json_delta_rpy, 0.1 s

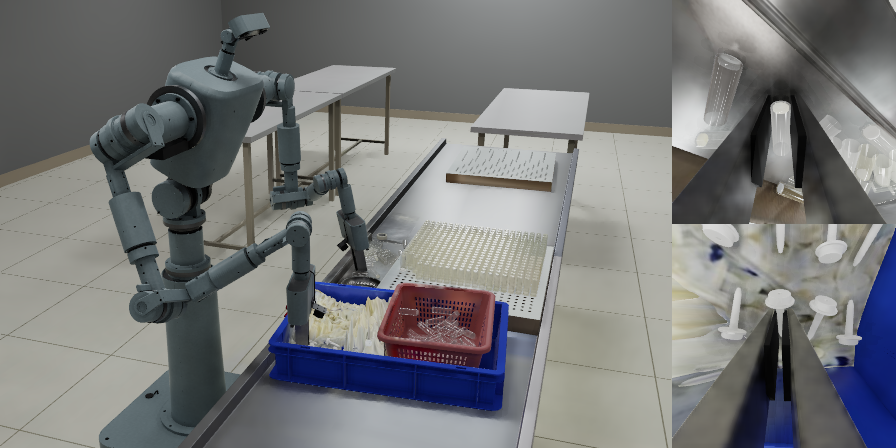R 398 -326 51, 0 0 -100, 24 -97 0, 3. L 356 251 8, 17 12 -98, -63 78 -1, 14. Camera 973 -1678 889, -32 88 -34, 94 34 0

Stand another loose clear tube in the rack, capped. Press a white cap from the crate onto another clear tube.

{"right": {"position": {"x": 0.6, "y": 1.5, "z": 6.6}, "grip": 0.00}, "left": {"position": {"x": 0.2, "y": -0.2, "z": 4.5}, "rotation": {"roll": -0.1, "pitch": 0.0, "yaw": 0.2}, "grip": 0.00}}
